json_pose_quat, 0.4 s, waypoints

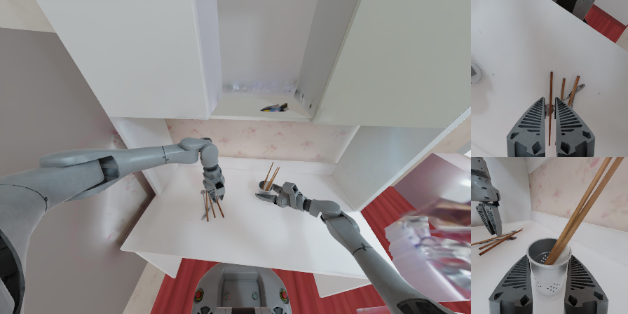R 546 -131 56, 63 68 -37, 73 -68 0, 100. L 475 126 67, -1 -4 -100, -47 88 -3, 25. Base. Camera 55 23 699, 78 1 -62, 0 -100 -1
{"right": {"position": [0.546, -0.131, 0.056], "rotation": [0.223, -0.758, -0.333, -0.515], "gripper": 0.100}, "left": {"position": [0.475, 0.126, 0.067], "rotation": [0.008, 0.244, -0.970, 0.017], "gripper": 0.025}, "base": [0.000, 0.000, 0.000]}

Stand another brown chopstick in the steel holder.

{"right": {"gripper": 0.095}, "left": {"position": [0.477, 0.130, 0.065], "rotation": [-0.003, 0.228, -0.974, 0.001], "gripper": 0.027}}
